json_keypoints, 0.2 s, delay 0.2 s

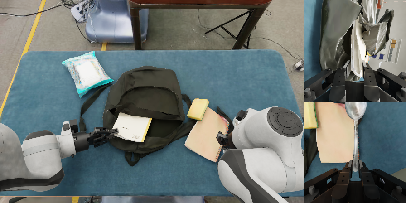R 333 -285 144, 0 0 -100, -52 -86 0, 12. L 410 152 69, 32 -88 -35, 26 -27 93, 23. Camera 221 -17 851, 39 1 -92, -1 -100 -1
{"right": {"points": [333.3, -285.1, 264.0, 341.6, -270.8, 144.1, 325.0, -298.4, 144.0]}, "left": {"points": [372.6, 257.9, 110.3, 416.1, 146.1, 88.6, 404.8, 157.6, 48.9]}}

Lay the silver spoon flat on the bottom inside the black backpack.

{"right": {"points": [333.2, -285.3, 263.9, 338.4, -276.1, 144.0, 328.1, -293.3, 143.9]}, "left": {"points": [355.0, 259.6, 126.9, 395.4, 151.3, 93.0, 388.8, 156.4, 74.8]}}
